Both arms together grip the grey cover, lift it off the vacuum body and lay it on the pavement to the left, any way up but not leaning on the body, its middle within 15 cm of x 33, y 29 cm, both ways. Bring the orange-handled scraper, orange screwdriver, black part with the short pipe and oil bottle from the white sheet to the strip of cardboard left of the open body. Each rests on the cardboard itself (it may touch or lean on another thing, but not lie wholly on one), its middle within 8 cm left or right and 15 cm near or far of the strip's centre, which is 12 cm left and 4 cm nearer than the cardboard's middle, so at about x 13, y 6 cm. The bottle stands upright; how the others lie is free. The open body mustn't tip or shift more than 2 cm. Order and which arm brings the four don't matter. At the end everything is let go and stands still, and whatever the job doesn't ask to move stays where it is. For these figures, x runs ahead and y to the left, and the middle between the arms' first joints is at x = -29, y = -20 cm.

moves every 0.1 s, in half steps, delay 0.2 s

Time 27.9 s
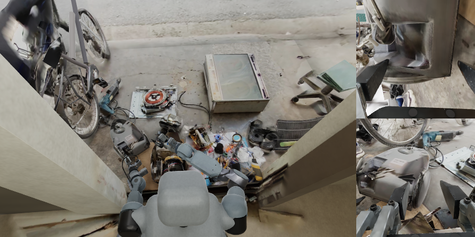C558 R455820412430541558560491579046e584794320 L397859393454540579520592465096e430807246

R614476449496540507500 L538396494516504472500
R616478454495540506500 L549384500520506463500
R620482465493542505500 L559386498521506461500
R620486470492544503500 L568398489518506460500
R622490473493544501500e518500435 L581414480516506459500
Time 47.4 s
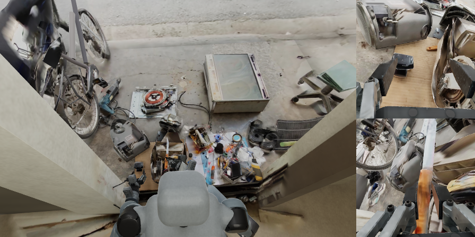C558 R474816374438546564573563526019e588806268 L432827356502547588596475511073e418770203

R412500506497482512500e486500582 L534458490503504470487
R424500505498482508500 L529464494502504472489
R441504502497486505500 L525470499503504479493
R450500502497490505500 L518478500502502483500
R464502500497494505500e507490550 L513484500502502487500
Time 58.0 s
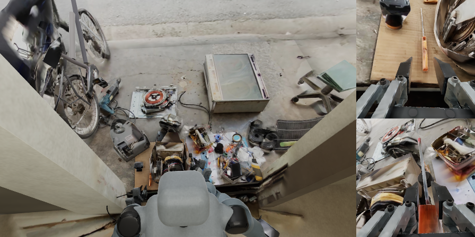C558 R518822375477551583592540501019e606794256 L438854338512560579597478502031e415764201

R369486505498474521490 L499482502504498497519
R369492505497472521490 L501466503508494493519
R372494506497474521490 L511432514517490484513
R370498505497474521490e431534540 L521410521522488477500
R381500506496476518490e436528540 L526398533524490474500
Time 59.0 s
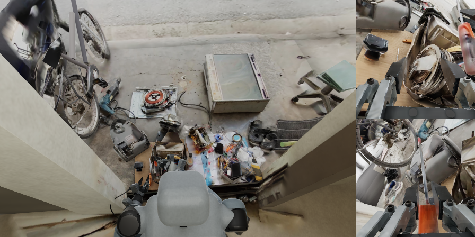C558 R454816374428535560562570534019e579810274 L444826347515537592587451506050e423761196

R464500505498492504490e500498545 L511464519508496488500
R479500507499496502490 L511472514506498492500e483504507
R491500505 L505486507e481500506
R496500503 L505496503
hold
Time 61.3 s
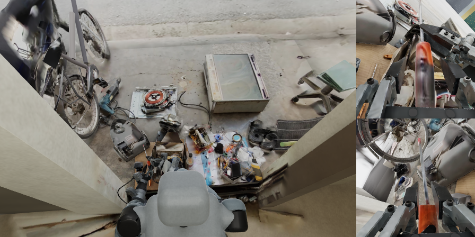C558 R443816374422532554556574537019e576810283 L450819364516527595580440504044e422777206

L500502500500500500476
L500502500500500500476
L500502500497500501476
hold
hold
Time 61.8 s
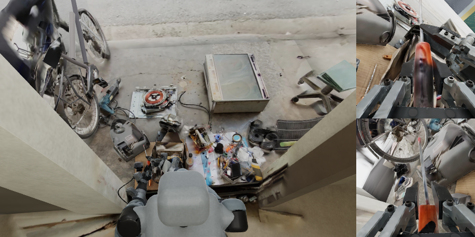C558 R443816374422532554556574536019e576810283 L450819365516527595580440504025e421777206

hold
hold
R500500500500500500527
R500500500500500500527
R500500500500500500522
R500500500500500500507
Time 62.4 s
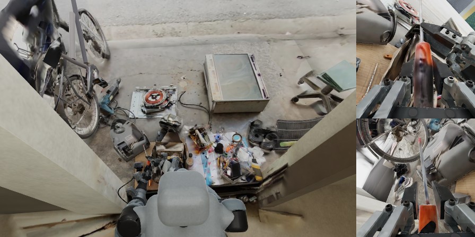C558 R444816374422532554556574536030e576810283 L450819365515528595580440505025e421777207

hold
hold
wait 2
R510494494
R520486486
R546480474502500496500
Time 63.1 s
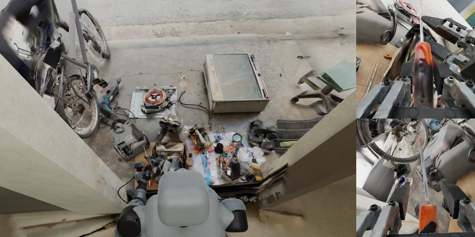C558 R444815374422532554556574537045e577810283 L450819364515528595580440505025e421777206

R565476467504502495500e565482472
R594486472510508485525 L495504488501504503490
R613500478516510477525 L489510477501508507490
R623510485520512472517 L476532459497510516490
R625522490521514466505e577454444 L469546449494512522490
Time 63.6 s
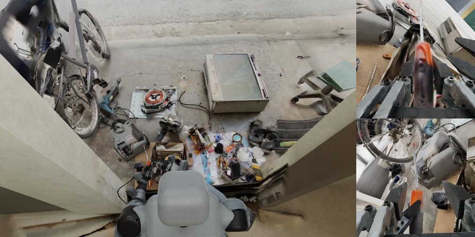C558 R460812369427535558563567539059e590805277 L450819363517527595581441502025e420775206

R622526493521514466500e568452442 L462574446488514530490
R622528493521514466500 L458594448484514537490
R621532495521514466500 L463608466482510536490
R614534494520514468500 L468616484481506535490
R603538495519512471500 L479610501482502531490
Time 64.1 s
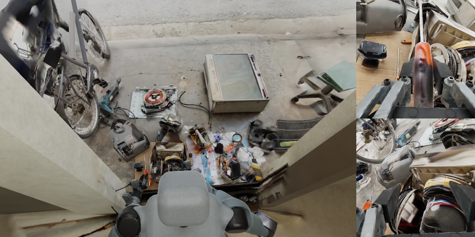C558 R493818368447540575584535540070e610793265 L442835352520540589593463496025e412767204

R593538497517510475500e532456462 L486600511484500528490
R580540499515508478500e521468466 L492586516485498522490
R571542501513508482500 L494576517487496518490e525554530
R554540504510506485500 L498562513492498512490e527544522
R542538505508504488500 L501554507497498505490
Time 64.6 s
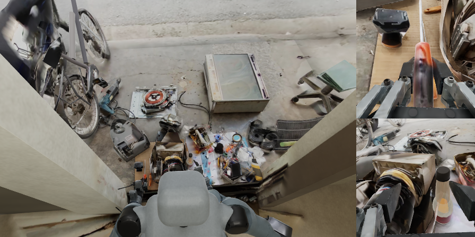C558 R517825368464536586593509536070e621781257 L437860353508557582599488498025e411777212

R527530504505502494500 L497550501
R517528502503502495500 L498548499497498501490
R507514499 L500536500
R504508497 L502524501
R503504499 L501512498
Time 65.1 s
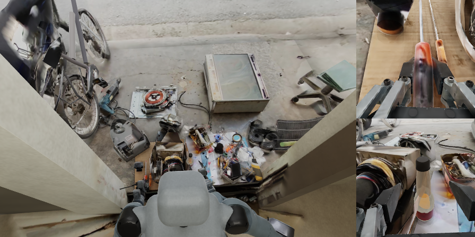C558 R524832370468533589594500534070e622779256 L436872355505560580600492500025e415784216

R503504499 L501506498
R503504499
hold
hold
hold
hold
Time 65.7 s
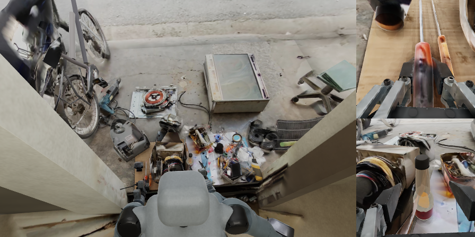C558 R524832369469533589594499534070e622780256 L436875355505560580600492500025e415785217

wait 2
R493504514 L500500500500500500514
R488510530 L500500500500500500512
R482514547 L500500500500500500510
R481518553
R482518551 L500488491
R486516547 L499474484
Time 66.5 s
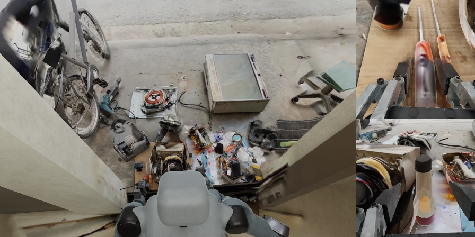C558 R522835376469533589594499533070e618784258 L436875355505560580600492500035e415785217

R490512535 L493454463
R492508525e479520506 L486440446
R494504513500500500460e487512498 L481436421
R501500507502500501460 L475434405
R501500503500500500460 L478440404
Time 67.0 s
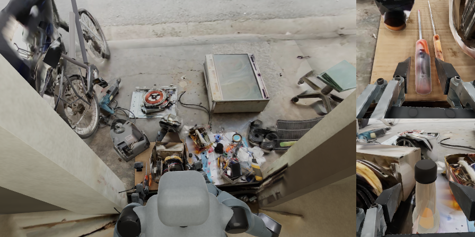C558 R518838384469533589594500533065e612791263 L435865346505560580600492500035e413775209

R502500501500500500460 L481446412
R502498501500500500472 L482452427
R501498503500500500474 L484460437
R501498503500500500474 L486466451
R500498500500500500474 L489474459
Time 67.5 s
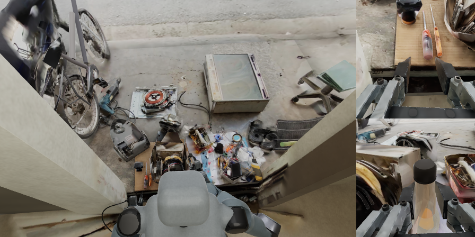C558 R518838385469533589594500533027e612791262 L430852324505560580600492500035e412749196

L492482471e513462486
L494488479e514474489
L495492491
L499496497
L499496502
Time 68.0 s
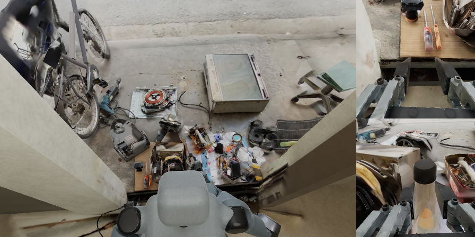C558 R518838385469533589594500533027e612791262 L428847316505560580600492500035e413738193

hold
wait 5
R511488501
R520478501
R531460504
R536448504
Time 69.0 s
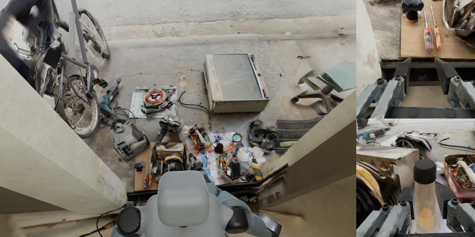C558 R520837385469533589594499533027e613790263 L428846316505560580600492500035e413737193

R533426523502506501490
R529414536502510501490e502498501
R518390549504510502490
R513376555504510502490
R483366543505502503490
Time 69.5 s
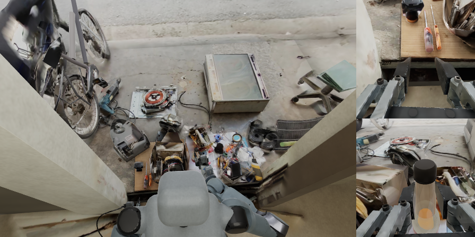C558 R529822390473534590596499529027e618786264 L428846316505560580600492500035e413737193

R461366530507494504490
R426388501505482504490
R403408479505474504490
R383438456503468504490
R380460445503466504490
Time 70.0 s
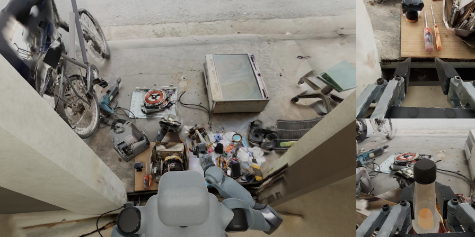C558 R520793396468532589594500533027e614790275 L428846316505560580600492500035e413737193

R379478438500464504490e501492552
R380488437501462503490e504488560
R381492435502462501490
R383496434501462503490
R382496436500462504490
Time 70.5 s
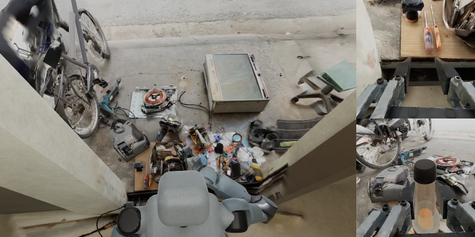C558 R489786382441530575579502561027e612791287 L428846316505560580600492500035e413737193

R386500437499464502490e471500573
R384502436499464502490e465498581
R381502437502464501490
R382514440502468501490
R384524441500470500490
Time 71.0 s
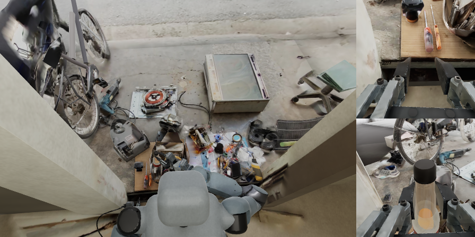C558 R459785364419528551554503584027e604792303 L428846316505560580600492500035e413737193

R388546447498476499490e435506560
R391558455501480498490e432504553
R409588468500490496490
R425606481501500494490
R453618495499510493490
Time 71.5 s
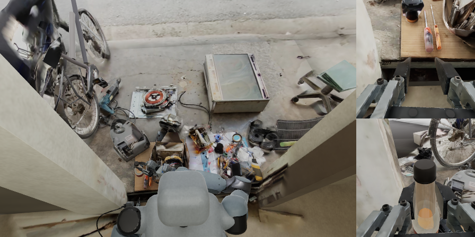C558 R431793351409527533535503594027e587796315 L428846316505560580600492500035e413737193

R471614504498516495490
R488604512499518493490
R495590511498516495490
R498570508499512497490
R498562504499506497490
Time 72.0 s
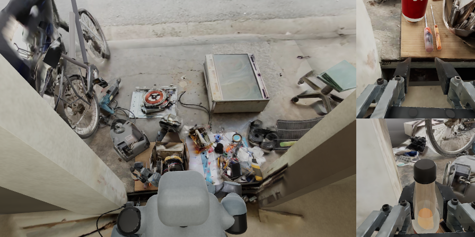C558 R422818352415531543545500589027e577802310 L428846316505560580600492500035e413737193

R497550501499504497490
R500546500
R497542496
R499542497
R497534496
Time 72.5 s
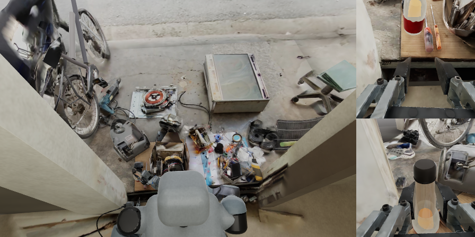C558 R422831353418532547550500587027e575805306 L428846316505560580600492500035e413737193

R497526496
R495512496
R495506496
R495500496
R496500494
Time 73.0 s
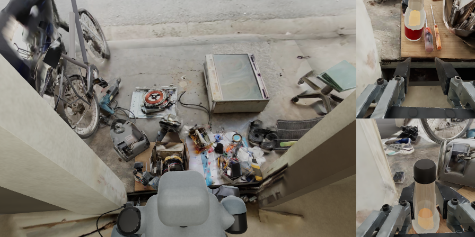C558 R422837354418533547550500587027e574805306 L428846316505560580600492500035e413737193

R496500494
R498500495
R497500496
hold
hold
hold
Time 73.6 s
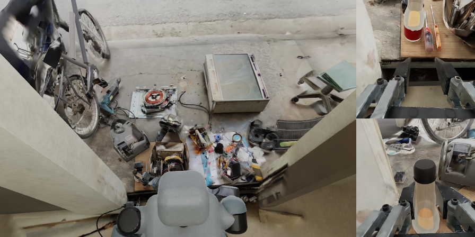C558 R422837353418533547549500587027e574805305 L428846316505560580600492500035e413737193

hold
R500502500500502500534
R500500500500502500534
R500500500500500500529
R501500503500500500511
hold
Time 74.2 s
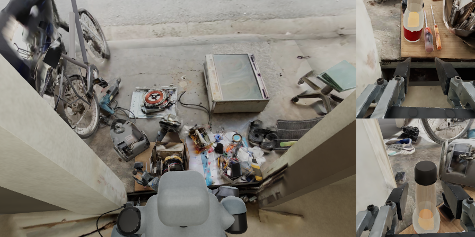C558 R422837353418532547550500587054e574805305 L428846316505560580600492500035e413737193

hold
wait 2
R508492497
R517484493
R528466485
R535454479
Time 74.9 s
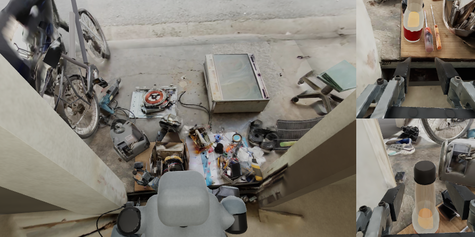C558 R423837353418533547550500587060e575805305 L428846316505560580600492500035e413737193

R535450475
R532452476
R526460479
R521466484
R515476487
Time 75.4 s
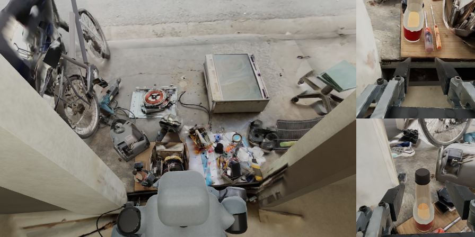C558 R431827348418533547550499587060e584803303 L428846316505560580600492500035e413737193

R509484491
R504492495
R502498496
hold
hold
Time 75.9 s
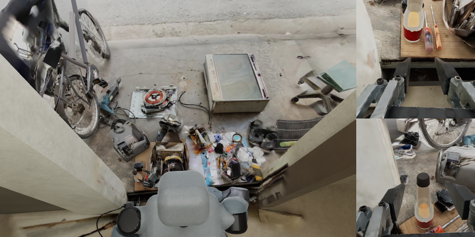C558 R434822346418532547550500587060e587802303 L428846316505560580600492500035e413737193

hold
hold
hold
hold
hold
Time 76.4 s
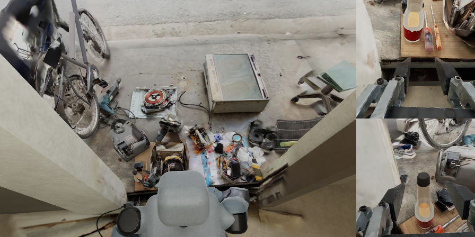C558 R434823346418532547550500587060e587802302 L428846316505560580600492500035e413737193

hold
hold
hold
hold
hold
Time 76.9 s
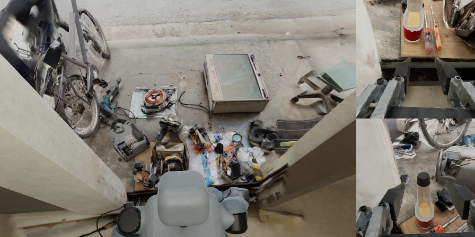C558 R434823346418532547550500587060e587802302 L428846316505560580600492500035e413737193

done
